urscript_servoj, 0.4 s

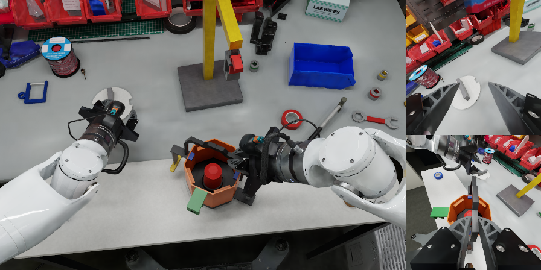R joints -105 36 124 -129 115 37 10, 375 -35 200, 38 54 -75, 85 -52 5, 9. L joints -43 -26 57 -116 -92 16 22, 583 225 95, 83 -15 -53, -39 -85 -37, 53. Camera 94 51 899, 44 -4 -90, -8 -100 0
servoj([-1.8353, 0.6272, 2.1678, -2.2579, 2.0019, 0.6376, 0.1709]) # right
rq_move(226) # right
servoj([-0.7487, -0.4540, 0.9928, -2.0179, -1.5970, 0.2861, 0.3915]) # left
rq_move(79) # left

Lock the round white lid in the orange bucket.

rq_move(255) # right
servoj([-0.6444, -0.5058, 0.9009, -1.9658, -1.8901, 0.2050, 0.5639]) # left
rq_move(80) # left
